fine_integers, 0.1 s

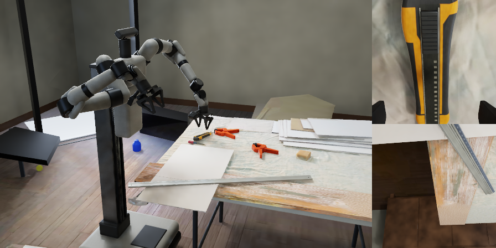R 279 -259 353, 58 -1 -81, 2 100 1, 89. L 306 312 72, 0 0 -100, -92 40 0, 61. Camera 925 -1648 836, -33 88 -34, 94 35 0
27920,-25945,35326,328,25174,9,8924,30620,31197,7165,17229,-26226,-41,6100

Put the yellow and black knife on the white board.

27946,-26165,35325,328,25174,9,8924,30679,31110,6726,17220,-26214,-11,6100
